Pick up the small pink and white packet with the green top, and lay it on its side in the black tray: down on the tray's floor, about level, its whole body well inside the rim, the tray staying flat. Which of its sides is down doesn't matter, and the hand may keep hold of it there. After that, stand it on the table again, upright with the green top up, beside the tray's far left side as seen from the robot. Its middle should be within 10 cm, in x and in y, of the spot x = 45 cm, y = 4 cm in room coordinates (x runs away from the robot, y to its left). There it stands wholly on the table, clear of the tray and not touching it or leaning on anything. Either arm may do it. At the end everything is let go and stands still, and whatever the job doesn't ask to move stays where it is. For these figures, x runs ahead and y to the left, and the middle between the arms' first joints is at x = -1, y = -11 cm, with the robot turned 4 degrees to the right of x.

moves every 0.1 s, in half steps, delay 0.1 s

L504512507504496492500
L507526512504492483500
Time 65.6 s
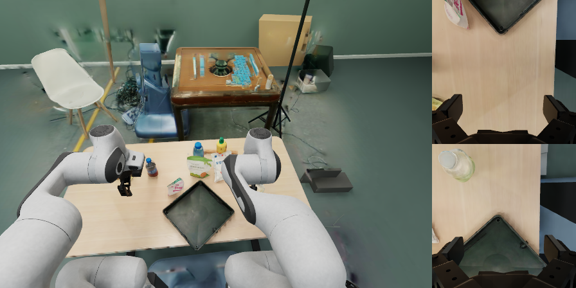C549 R541703363503600497507497400085e546615246 L416699361500600501505501400085e420615243

L513548523509488470500
L520568527510484458500
L523582531510482453500
L527586532512482451500
L528586534513482450500
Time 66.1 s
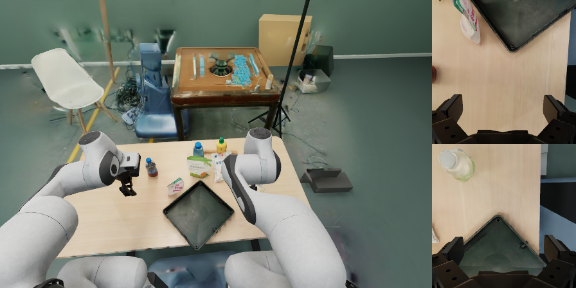C549 R541703363503600497507497400085e546615246 L417707365519598508515505401085e417613247

L529584535514482452500
L528582534513482453500
L527582535513482453500
L525582536513482453500
L522584536513482456500
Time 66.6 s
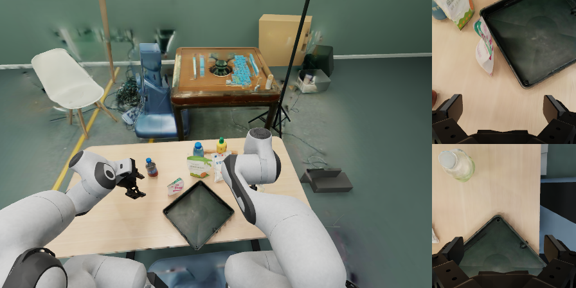C549 R541703363503600497507497400085e546615246 L422720372547586521529507405085e410610257

L519584536512482459500
L517584536512482461500
L509564529508488475500
L504556530508490478500
L507544533506492476500
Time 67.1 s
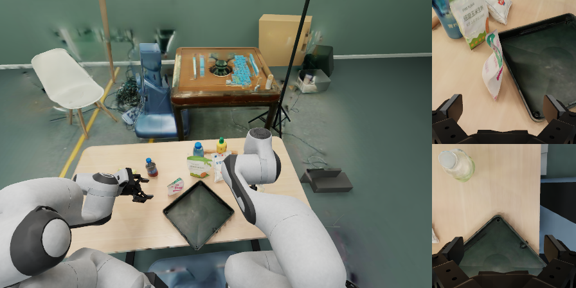C549 R541703363503600497507497400085e546615246 L426734376564569534542505409085e406608275

L510540534508492475500
L506538529506494479500
L505536525506496485500
L504532523505496488500
L505526522505496488500
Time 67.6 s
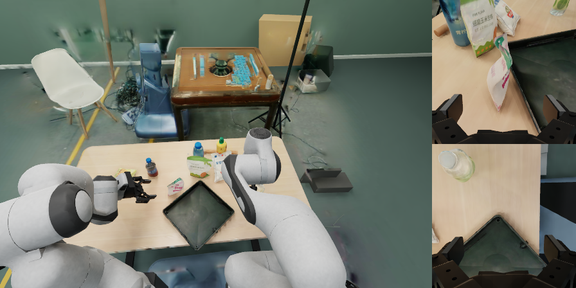C549 R541703363503600497507497400085e546615246 L428739380571558540548502412085e410609289

L505524519505496488500
L504520515505498491500
L504520515505498491500
L503518516505498491500
L500514513504498492500
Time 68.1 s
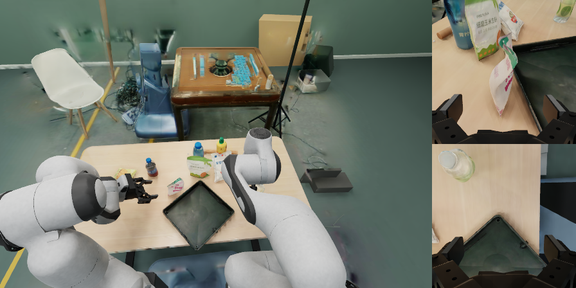C549 R541703363503600497507497400085e546615246 L429743382573553542550500413085e413610298

L499510511503498495500
L496506508
L498502507
L499500506
L499500506
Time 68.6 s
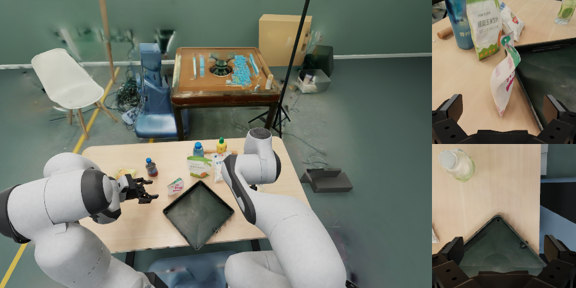C549 R541703363503600497507497400085e546615246 L429744383574552542550499413085e415611302

L499500506
L498502504
L500502503
L500502503
hold
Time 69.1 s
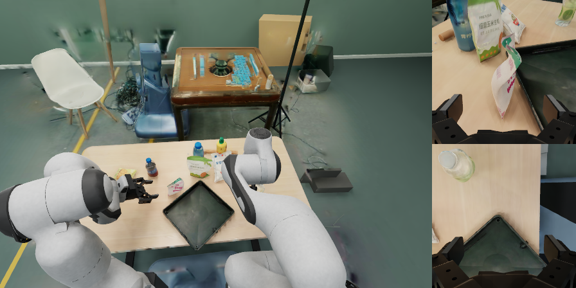C549 R541703363503600497507497400085e546615246 L429744383574551543550500414085e415611302

hold
hold
hold
hold
hold
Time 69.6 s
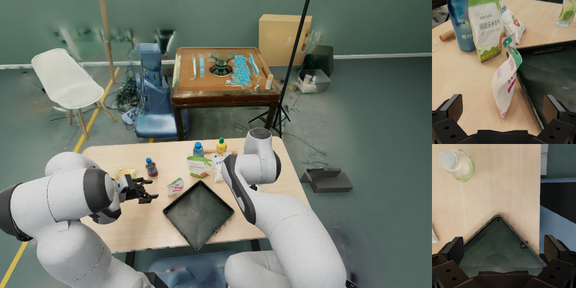C549 R541703363503600497507497400085e546615246 L429744383575550544551500414085e415611303

hold
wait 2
L514512507
L527524514
L546542524498504501500
L561560530497506503500
